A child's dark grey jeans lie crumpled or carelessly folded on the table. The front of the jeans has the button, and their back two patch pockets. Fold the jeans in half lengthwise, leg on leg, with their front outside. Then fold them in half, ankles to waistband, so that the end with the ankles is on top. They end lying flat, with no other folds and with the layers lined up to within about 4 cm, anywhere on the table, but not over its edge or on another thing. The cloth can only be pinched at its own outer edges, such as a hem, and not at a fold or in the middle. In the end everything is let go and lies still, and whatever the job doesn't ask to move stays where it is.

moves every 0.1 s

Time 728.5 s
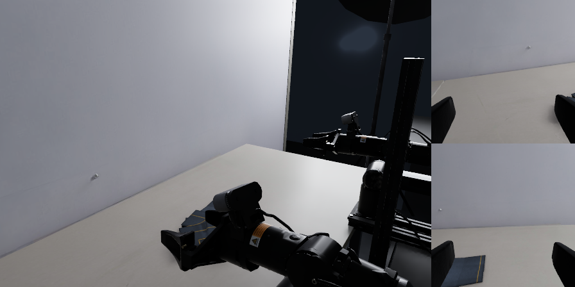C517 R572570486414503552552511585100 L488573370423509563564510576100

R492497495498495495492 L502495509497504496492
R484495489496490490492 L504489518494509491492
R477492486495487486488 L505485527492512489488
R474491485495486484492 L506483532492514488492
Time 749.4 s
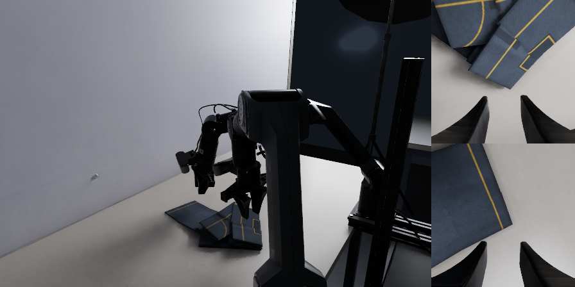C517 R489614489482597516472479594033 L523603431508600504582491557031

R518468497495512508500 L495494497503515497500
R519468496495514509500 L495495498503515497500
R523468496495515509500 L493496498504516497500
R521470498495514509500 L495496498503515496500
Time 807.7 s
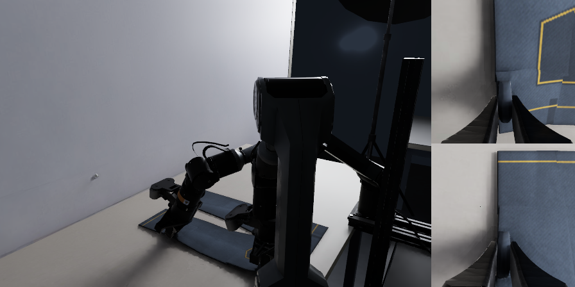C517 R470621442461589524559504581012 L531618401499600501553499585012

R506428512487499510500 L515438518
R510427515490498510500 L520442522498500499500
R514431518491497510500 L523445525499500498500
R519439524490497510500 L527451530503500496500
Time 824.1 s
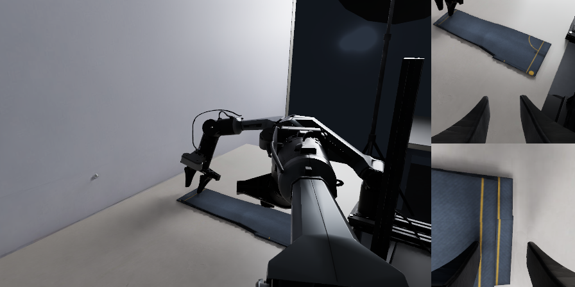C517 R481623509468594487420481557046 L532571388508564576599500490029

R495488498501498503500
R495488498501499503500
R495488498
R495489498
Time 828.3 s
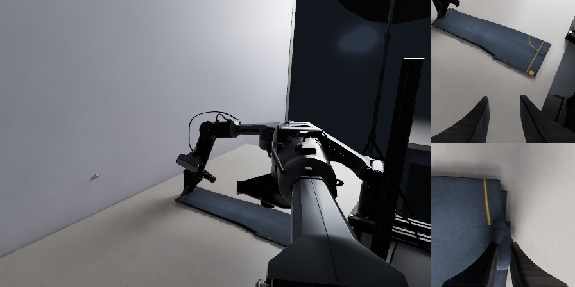C517 R476624509465593487420477555012 L532571388508564576599500490029

R504503503500501498488
R504502503500501498488
R504502503500500498488
R504501503
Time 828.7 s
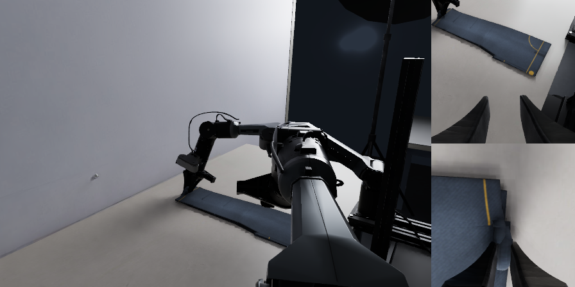C517 R476624509465593487420477555012 L532571388508564576599500490029

R504502502
R504502502
R504501502
R503501502
R503501502
R503501502
R502501502
R501501502
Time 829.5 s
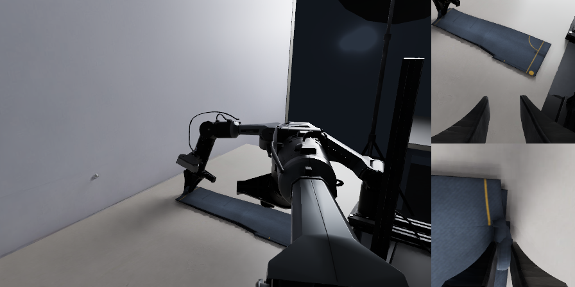C517 R476625509465593487420478556012 L532571388508564576599500490029

R501501500
R500500499
hold
hold
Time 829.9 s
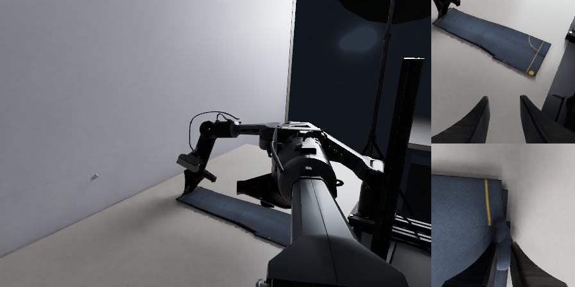C517 R477625510465593487420478556012 L532571388508564576599500490029

hold
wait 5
R503485495503501504507
R507470492505501507500
R508454491507501510500
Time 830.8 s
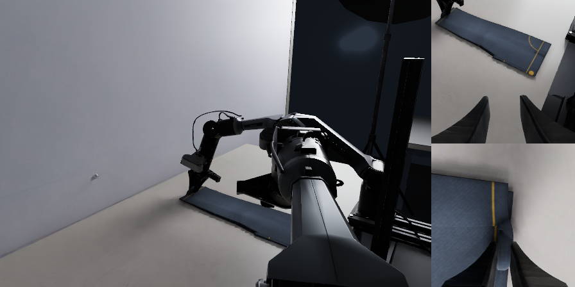C517 R482623508467594489420478556012 L532571388508564576599500490029

R505440490508501513500
R508429488506501512500
R512425486504500509500
R518427483504500507500
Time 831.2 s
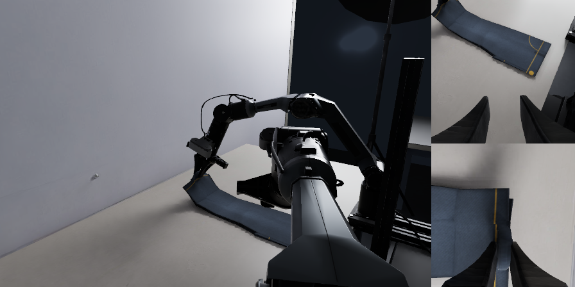C517 R486605503460591494422469554012 L532571388508564576599500490029

R524430480504501506500
R531435476507503507500
R535439473510503508500
R536443471511503510500
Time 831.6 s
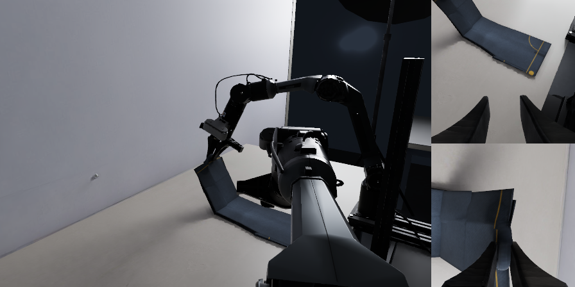C517 R499588494458591501423464553012 L532571388508564576599500490029

R535444472512504512500
R532452475510503512500
R529460477507502512500
R527466479505501512500
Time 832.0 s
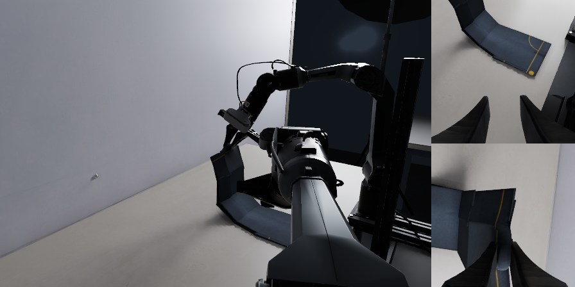C517 R512576485452587510427453549012 L532571388508564576599500490029

R515474486503501510500
R515475485504501510500
R519475482504501511500
R525474479504501512500
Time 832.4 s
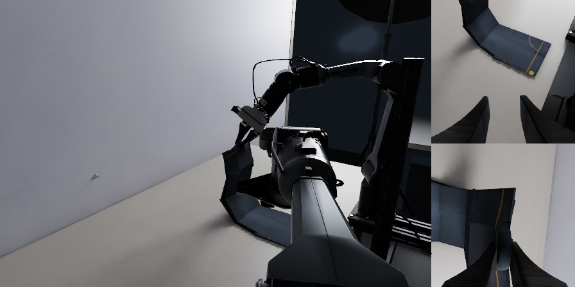C517 R520572480447584514429447547012 L532571388508564576599500490029

R527480477504501512500
R528488476504501512500
R527494476504501512500
R526500477503500512500
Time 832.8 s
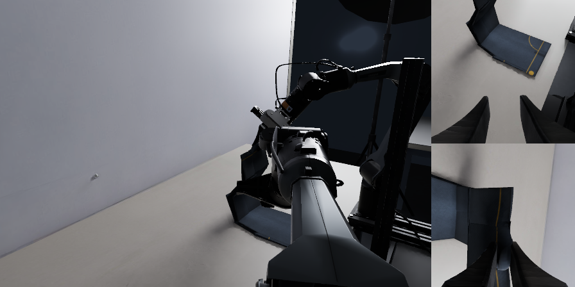C517 R532573472442579519433440544012 L532571388508564576599500490029

R524504478501499512500
R523507478500499512500
R522510478499498512500
R520513478498497512500
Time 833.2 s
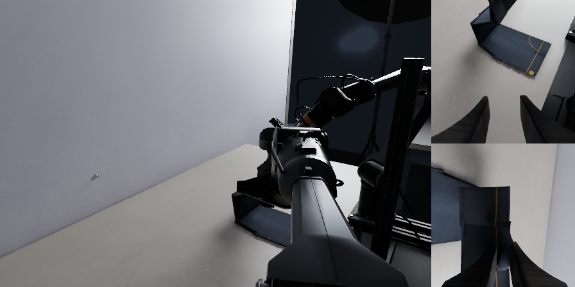C517 R542580465436574520437434541012 L532571388508564576599500490029

R520515478496496512500
R511506483496497509500
R511507483495498507500
R513511481495499504500
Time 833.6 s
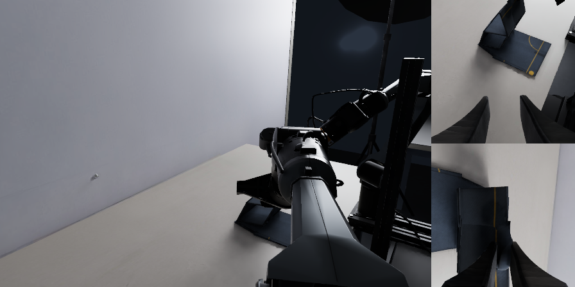C517 R548587460432571517439432539012 L532571388508564576599500490029

R518518479494500503500
R512511486495501503500
R513512487495501502500
R515516485495501500500
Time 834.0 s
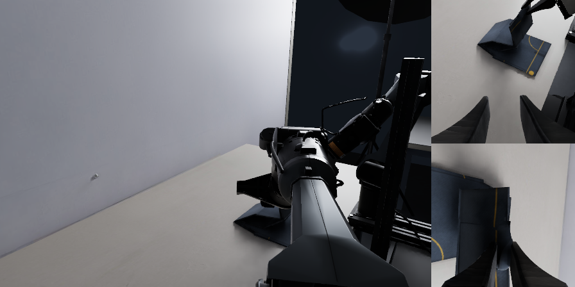C517 R554594455432572514438433540012 L532571388508564576599500490029

R519521482494501499500
R520523482495502500500
R520525482496502501500
R515518485497502502500
